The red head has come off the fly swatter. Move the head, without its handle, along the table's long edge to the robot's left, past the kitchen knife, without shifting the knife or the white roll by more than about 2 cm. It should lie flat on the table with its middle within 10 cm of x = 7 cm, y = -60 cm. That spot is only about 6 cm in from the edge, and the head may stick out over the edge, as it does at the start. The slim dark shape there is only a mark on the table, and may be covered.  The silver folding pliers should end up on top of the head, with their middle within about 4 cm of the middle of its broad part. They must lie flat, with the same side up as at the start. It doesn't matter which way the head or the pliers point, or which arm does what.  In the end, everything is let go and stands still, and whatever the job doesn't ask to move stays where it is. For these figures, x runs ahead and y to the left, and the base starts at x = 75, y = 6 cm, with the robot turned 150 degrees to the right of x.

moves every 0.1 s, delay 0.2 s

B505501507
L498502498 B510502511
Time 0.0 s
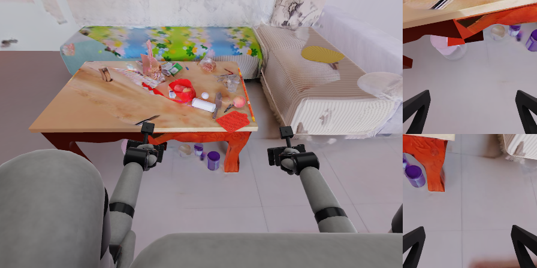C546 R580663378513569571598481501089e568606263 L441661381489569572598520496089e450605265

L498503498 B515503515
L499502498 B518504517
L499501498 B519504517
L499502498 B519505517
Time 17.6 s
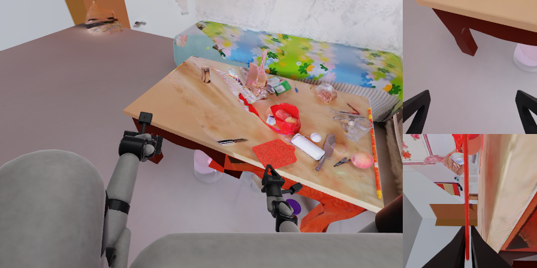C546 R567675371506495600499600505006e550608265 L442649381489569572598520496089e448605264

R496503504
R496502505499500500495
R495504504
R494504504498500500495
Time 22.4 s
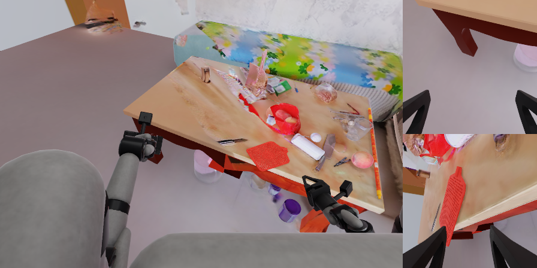C546 R599671351488536592542586472045e567611241 L442649381489568572598520496089e448605264

R517484509485505494500
R519484511486505493494
R520487509485506493494e492497530
R520494507485506493500e490495535
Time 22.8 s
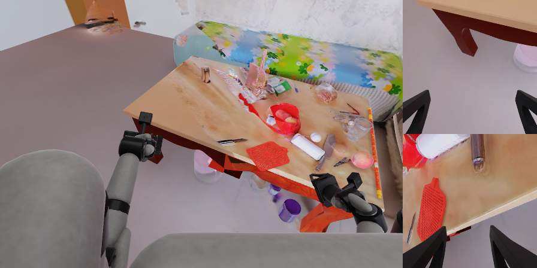C546 R606669351499559580547571448043e566611245 L442649381489568572598520496089e448605264

R519497509485506494500
R519501509484505494500
R522502507483505493500
R520501510485506494500
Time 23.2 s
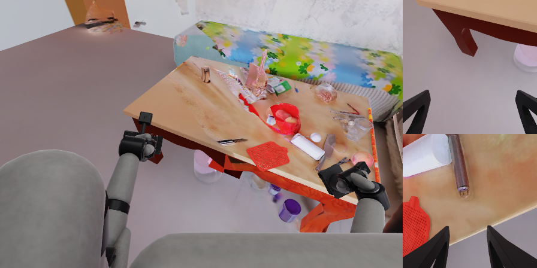C546 R615668352512576564548552430039e565608258 L442649381489568572598520496089e448605264

R515499513485505494500
R516499511485505494495e498466550
R515497511488505495495
R510495513493503496500
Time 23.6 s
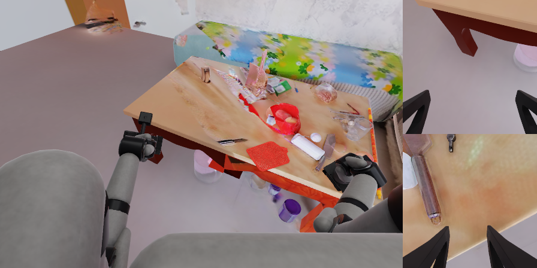C546 R625671352525588542546527415038e562600277 L442649381489568572598520496089e448605264

R510496508493502496500
R514497503493503496500
R514495503494503496500
R513492506495502496500
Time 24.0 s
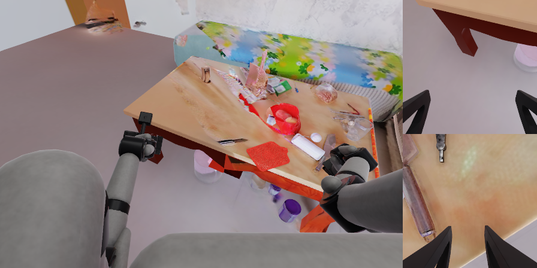C546 R628673355530591528543514411034e566587290 L442649381489568572598520496089e448605264

R513490506496501496500
R514494507496502496500
R510502505495502497500 L498505499
R500507506496501499500 L497505500
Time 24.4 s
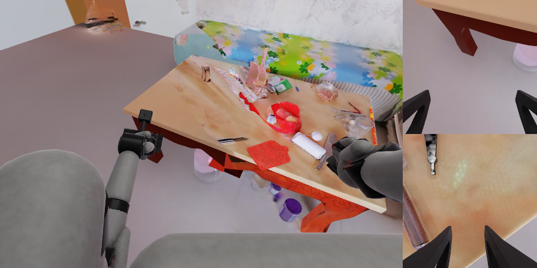C546 R633667355535591521541505409034e573572297 L442645381489569572598520496089e448604264

R495508506 L498503501
R496505505 L499503501
R500501505e502501500 L500504501e500502500
R499501502e505497498 L499503500e501495499
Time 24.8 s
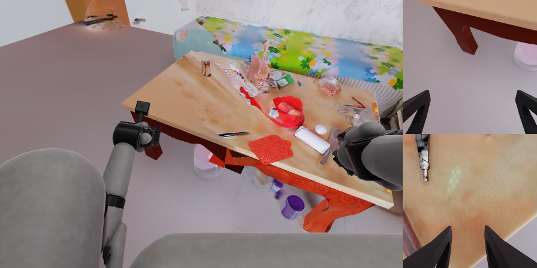C546 R634659355536592516540501408034e571566299 L441636380488569572598520496089e446603265

Re505496498 Le501493499
Re504496498 Le501493499
Re505496498 Le501493499
B505498500
B509495500
B513492500
B515490500
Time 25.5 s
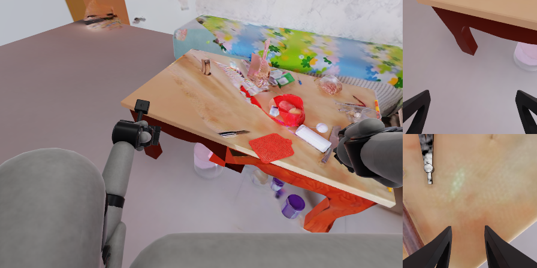C546 R634657356537592517539501408034e571565300 L441635381488569572598520496089e446603265

B516489500
B515489500
B515489500
B515488500
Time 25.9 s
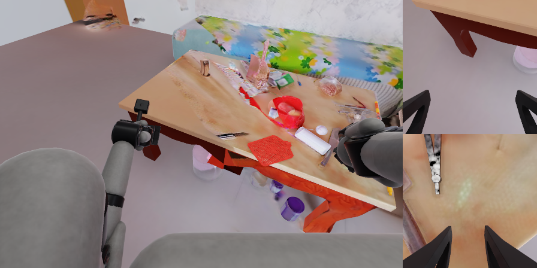C546 R635657356537592516539501408034e570565300 L441635381488569572598520496089e446603265

B515488500
B515488500
B515488500
B515488500
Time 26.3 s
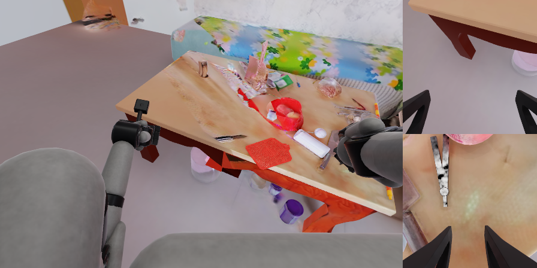C546 R635657356537592516539500408034e570565300 L441635381488569572598520496089e446603265

B514488500
B514488500
B514488500
B515488500
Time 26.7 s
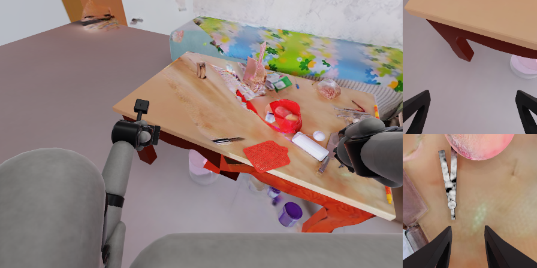C546 R635657356537592516539500408034e570565300 L441635381488569572598520496089e446603265

B515489500
B515488500
B515488500
B515488500
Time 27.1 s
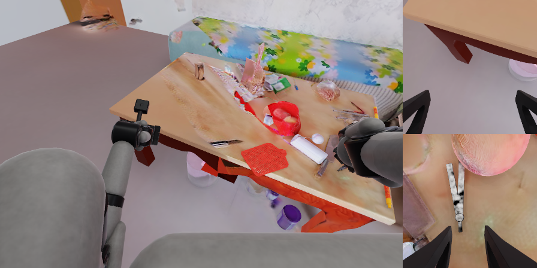C546 R635657356537592516539500408034e570565300 L441635381488569572598520496089e446603265

B515488500
B511491500
B507494500
hold
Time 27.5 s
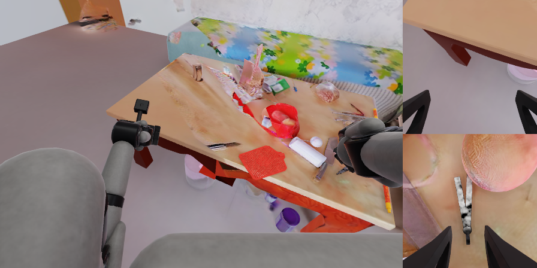C546 R635657356537592516539500408034e570565300 L441635381488569572598520496089e446603265

hold
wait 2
R502505501500499500500
R504509501500498500500
R506513500
